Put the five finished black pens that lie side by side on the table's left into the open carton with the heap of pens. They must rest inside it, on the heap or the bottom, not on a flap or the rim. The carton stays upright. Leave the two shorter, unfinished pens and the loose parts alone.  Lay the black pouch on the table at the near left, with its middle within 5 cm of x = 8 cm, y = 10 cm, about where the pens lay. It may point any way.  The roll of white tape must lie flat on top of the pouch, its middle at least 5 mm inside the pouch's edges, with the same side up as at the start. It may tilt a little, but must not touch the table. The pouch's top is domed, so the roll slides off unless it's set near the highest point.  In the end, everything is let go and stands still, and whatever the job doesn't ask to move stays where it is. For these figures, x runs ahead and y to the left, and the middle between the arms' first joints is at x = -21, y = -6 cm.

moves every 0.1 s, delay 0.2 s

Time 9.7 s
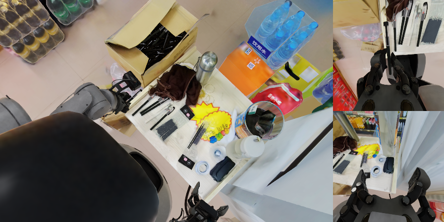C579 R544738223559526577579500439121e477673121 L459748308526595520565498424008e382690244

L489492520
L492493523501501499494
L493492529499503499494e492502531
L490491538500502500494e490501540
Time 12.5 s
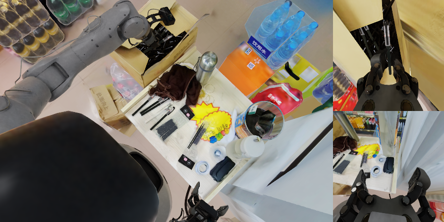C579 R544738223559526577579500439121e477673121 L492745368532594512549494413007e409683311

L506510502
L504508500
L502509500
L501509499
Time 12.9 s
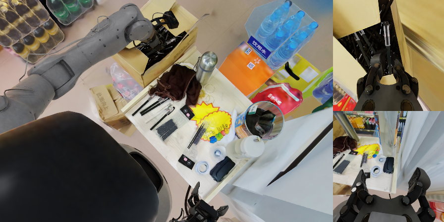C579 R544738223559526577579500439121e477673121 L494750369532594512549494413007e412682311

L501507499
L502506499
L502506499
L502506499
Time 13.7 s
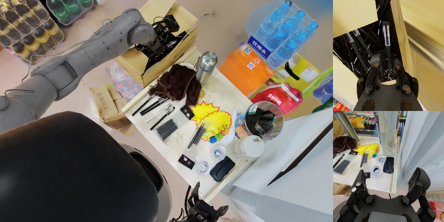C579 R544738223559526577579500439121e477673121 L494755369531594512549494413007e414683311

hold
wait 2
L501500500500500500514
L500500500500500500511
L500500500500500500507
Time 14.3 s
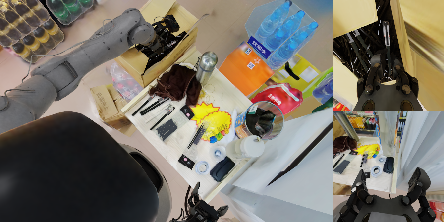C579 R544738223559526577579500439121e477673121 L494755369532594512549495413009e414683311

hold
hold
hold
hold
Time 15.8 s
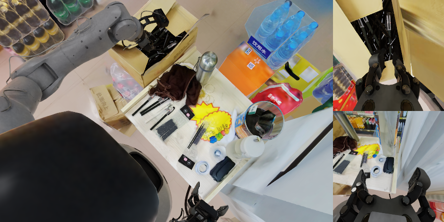C579 R544738223559526577579500439121e477673121 L482740363532594513550495413017e396682309

L481501485501498500500e471490497
L476501479502498500500
L472503472502499500500
L481501483
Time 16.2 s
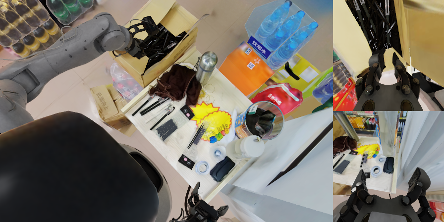C579 R544738223559526577579500439121e477673121 L473740355532593516552497415017e384680305

L481501484501498500500
L477500480502497499500
L472502474501498500500
L481502483
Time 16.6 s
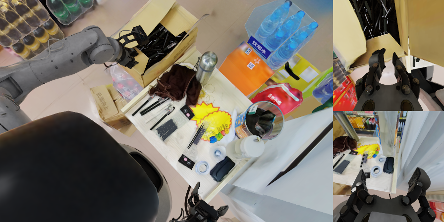C579 R544738223559526577579500439121e477673121 L465740346533592520555498416017e373677299

L483501483501498500500
L479500478502497499500
L474503471501498500500
L482502482
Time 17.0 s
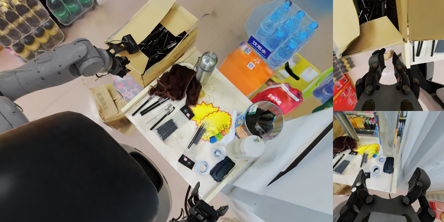C579 R544738223559526577579500439121e477673121 L457741338533592522557499418017e364674292

L490504479501498500500
L494505472502496500500
L493509461500497500500
L496506475
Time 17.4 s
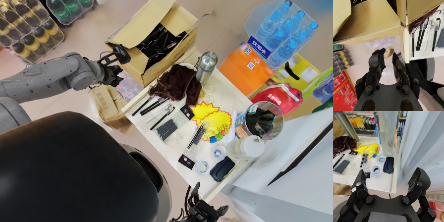C579 R544738223559526577579500439121e477673121 L452742329531591526560502420017e358671284

L503507476499498500500
L511509473
L516511465499498499500
L510506478
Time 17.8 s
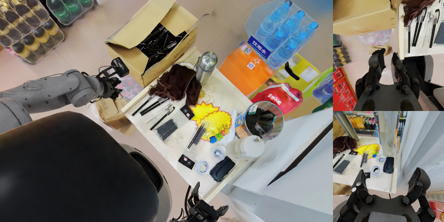C579 R544738223559526577579500439121e477673121 L453746318531591527563502422017e357672279

L514507480500499500500
L519511480501498502500
L523515472500498502500
L516509483
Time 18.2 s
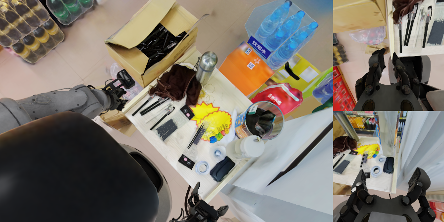C579 R544738223559526577579500439121e477673121 L458750309529591529565504424017e361678276

L516512494501499504500
L517516504503498507500
L520515503503499506500
L516512503503499505500
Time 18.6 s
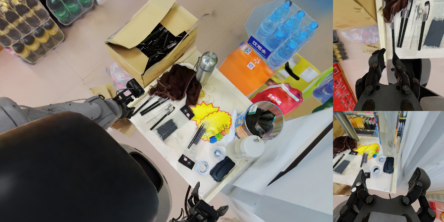C579 R544738223559526577579500439121e477673121 L465755306523592532566510426017e370686275

L513509502502500504500
L509507503501500503500
L506506505501500503500
L505505504501499503500
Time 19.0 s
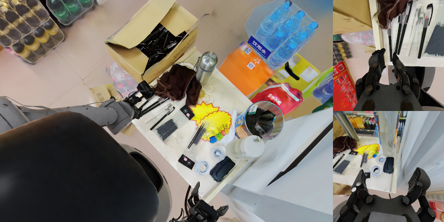C579 R544738223559526577579500439121e477673121 L470759307517592535566516427017e379691277

L505504504501499503500
L504503503
L504503503501500502500
L503504503
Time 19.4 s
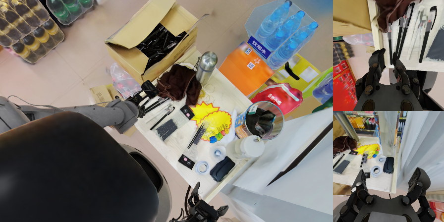C579 R544738223559526577579500439121e477673121 L472761309513592537566520427017e384693278

L503503503501500502500
L501501502
hold
hold
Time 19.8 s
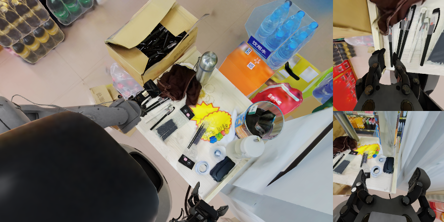C579 R544738223559526577579500439121e477673121 L473762310511592538565522427017e386694278

hold
L500503500
L500505500
L500506500
L500505500
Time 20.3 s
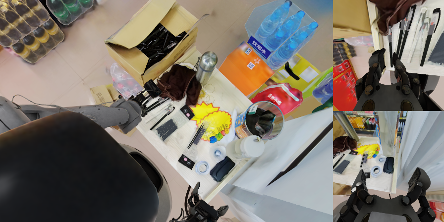C579 R544738223559526577579500439121e477673121 L473763310510592538565523428017e386694278

L500505499
L500506499
L499506499
L499504500
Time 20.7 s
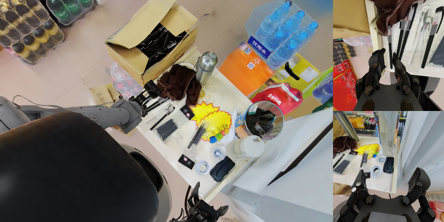C579 R544738223559526577579500439121e477673121 L473765310511592538565523428017e387694278

L499505499
L500506499
L499507499
L499505499
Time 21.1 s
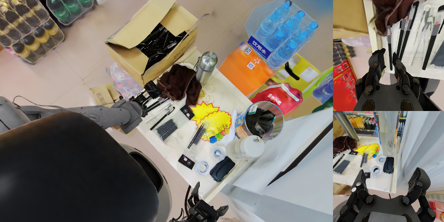C579 R544738223559526577579500439121e477673121 L473767310511592538565523428017e387694278

L499505499
L500506499
L499507499
L500505499
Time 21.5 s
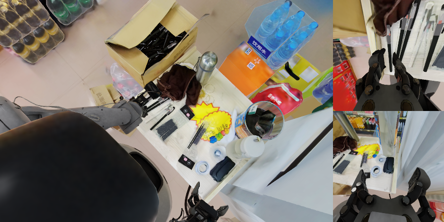C579 R544738223559526577579500439121e477673121 L473769310510592538565523428017e387694277

L500504499
L500503499
L500502499500500500494
L500501499500500500494
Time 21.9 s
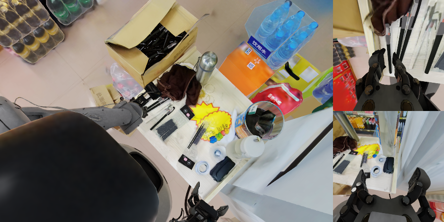C579 R544738223559526577579500439121e477673121 L473770310510592538565523428017e388695277

L500501499500500500493
hold
L500501500500500500491
L500501500500500500493
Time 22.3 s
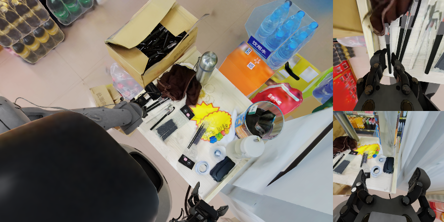C579 R544738223559526577579500439121e477673121 L473771310510592538565523428008e388695277

L499501500500500500494
L499501500500500500494
L499500500500500500494
hold
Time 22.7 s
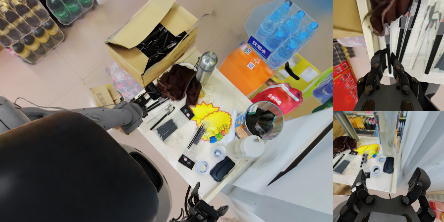C579 R544738223559526577579500439121e477673121 L473771310511592538565523428007e387695276

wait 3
L494500494
L489499488
L487498484
L487496483
L489478488498501499494
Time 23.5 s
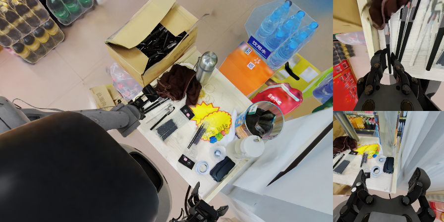C579 R544738223559526577579500439121e477673121 L469770305510592538565523428007e383693276

L490461492497501498494
L489457504494500492494e470483499
L485462510489499489494e463477499
L479467523488499489494
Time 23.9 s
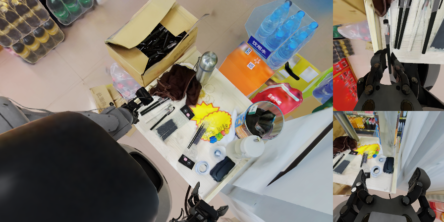C579 R544738223559526577579500439121e477673121 L465759302516594531565514425007e375688276

L479469531489500488494
L479477536493500492494
L481484536497500496494
L483487536498500497494
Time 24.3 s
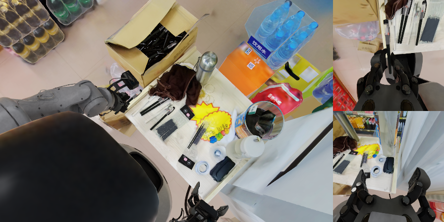C579 R544738223559526577579500439121e477673121 L457747311530594514565490424007e362679277

L488489537498501498494
L493490539498501498494
L497490539498501498494
L507492538499501498494
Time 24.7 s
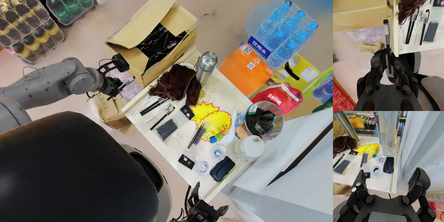C579 R544738223559526577579500439121e477673121 L452743324534594508563484424007e360675281

L517494536499502498494
L521494533499502498494
L524495530499502498494
L528496527499502498494
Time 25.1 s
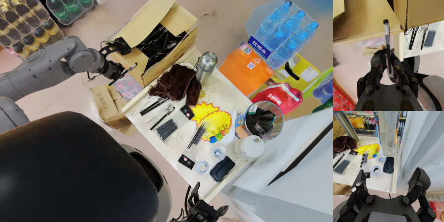C579 R544738223559526577579500439121e477673121 L456741337537593505560480423007e366677290

L529497526499502498494
L530497525499502498494
L530496525499502499494e529500526
L531496525499502498494e530497526
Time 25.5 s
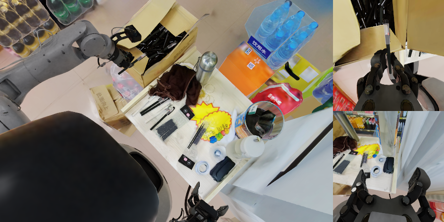C579 R544738223559526577579500439121e477673121 L466740348539592502558477422007e377679300

L530496526499502498494
L530497525499502498494
L530496525499502499494
L530497525499502499494
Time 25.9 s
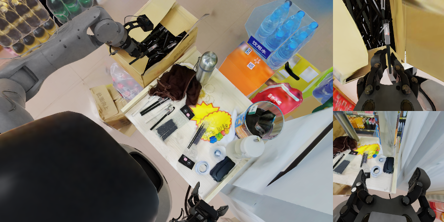C579 R544738223559526577579500439121e477673121 L477740358541591498555474420007e389679309

L531497525499502498494
L530497524498502498494e538488519
L525508514e530491513
L519517505
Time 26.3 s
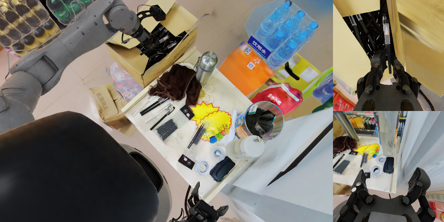C579 R544738223559526577579500439121e477673121 L488740367542590494552471420007e403678314

L513521497
L511515499
L508509500
L506507499
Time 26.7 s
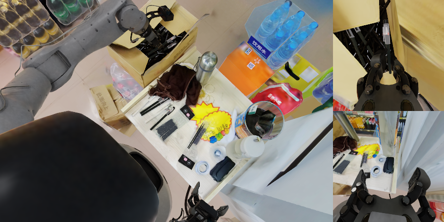C579 R544738223559526577579500439121e477673121 L494747368542590494552471420007e411677316

L505507498
L505507498
L504505499
L504504499
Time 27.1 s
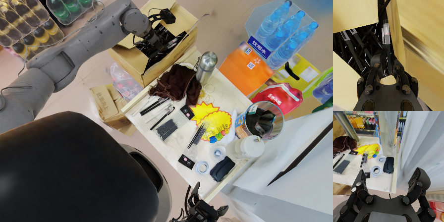C579 R544738223559526577579500439121e477673121 L495751368542590494552471420007e414678316

L504504499
L504504498
L504503499
L503501500
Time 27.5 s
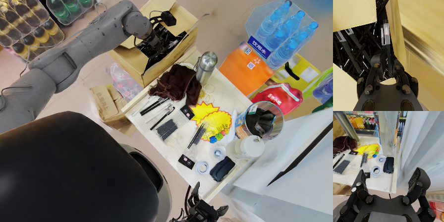C579 R544738223559526577579500439121e477673121 L496753367542590494552471420007e415678316

L502499500
L502498501
L502498501
L502499501
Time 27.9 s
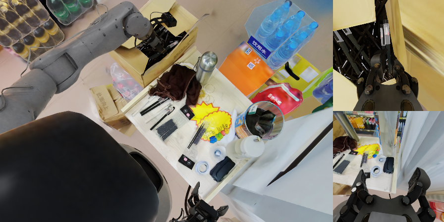C579 R544738223559526577579500439121e477673121 L496754367542590494552471420007e415678315

hold
hold
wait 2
L500500500500500500514
L500500500500500500511
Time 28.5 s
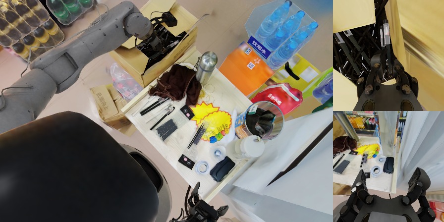C579 R544738223559526577579500439121e477673121 L497753367543590494552471419007e415678315

L500500500500500500508
hold
hold
hold
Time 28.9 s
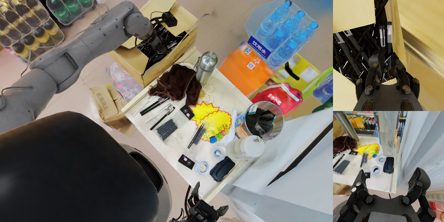C579 R544738223559526577579500439121e477673121 L497753367543590494552471419017e415678315

hold
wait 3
L496487503
L492474507
L476468503
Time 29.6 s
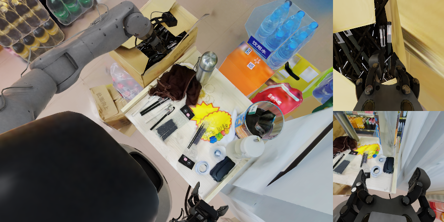C579 R544738223559526577579500439121e477673121 L496752367542590494551471419017e412678316

L462469494
L461483485503499502500
L468494480506499502500
L470500474505500502500
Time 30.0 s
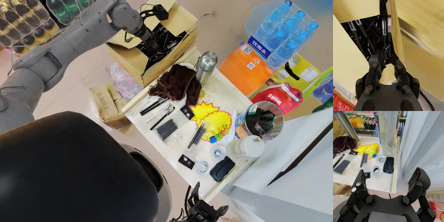C579 R544738223559526577579500439121e477673121 L485740366542591497553473420017e400677315

L479500485503500502500
L482501484504499501500
L478500479506498501500
L471503473506499503500e462488486
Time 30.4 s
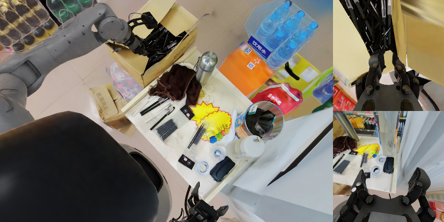C579 R544738223559526577579500439121e477673121 L477740358541591504554479419017e385676310

L481502483503500502500
L481501483503500502500
L477500480506498502500
L473502473506499503500
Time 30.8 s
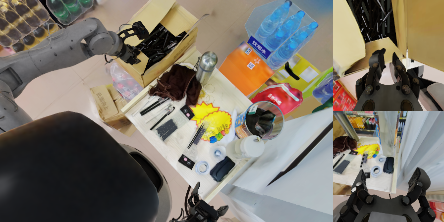C579 R544738223559526577579500439121e477673121 L468740350538592510556486418017e374673305

L482502481503500502500
L486502480503499501500
L485502475505498501500
L483505464505499502500
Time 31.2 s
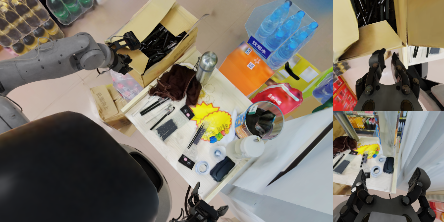C579 R544738223559526577579500439121e477673121 L461741342536592518558494419017e365669300

L489503478503499502500e489498486
L499504476501499501500e497506488
L505505471502498501500
L508508460501499501500
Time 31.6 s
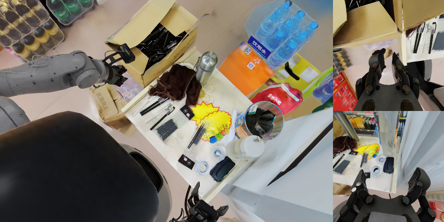C579 R544738223559526577579500439121e477673121 L457742330532591526561501421017e360668294

L505505475
L511505478499499500500
L517506476
L522508467499499499500
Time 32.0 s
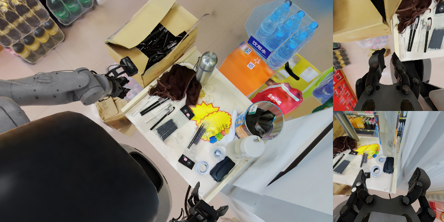C579 R544738223559526577579500439121e477673121 L460745322531591528563503422017e362672291

L514504480
L514505479
L517507476500498500500
L521509468
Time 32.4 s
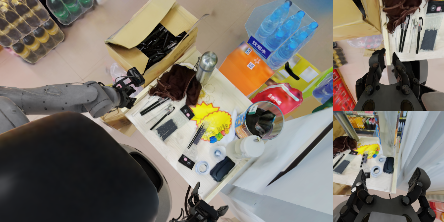C579 R544738223559526577579500439121e477673121 L467747312531591528564502423017e367679288

L514505480e513516485
L515507483499499501500e516517483
L519512481499497502500
L526513475
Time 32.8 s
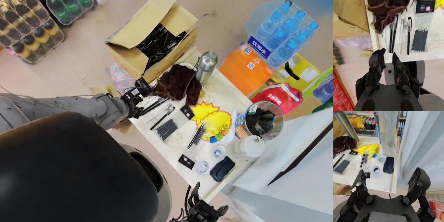C579 R544738223559526577579500439121e477673121 L474750304530591529565503424017e374686284

L516507485
L516510491498500501500e518512486
L519514495497499503500e525514485
L521513495497498502500
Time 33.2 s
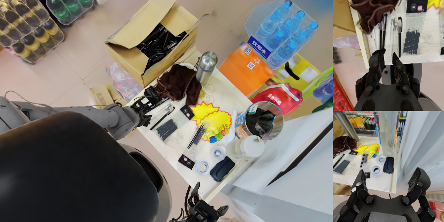C579 R544738223559526577579500439121e477673121 L482755297529592527565502424017e383692280

L518510498
L512508497499500501500
L509507499499500502500
L508506500
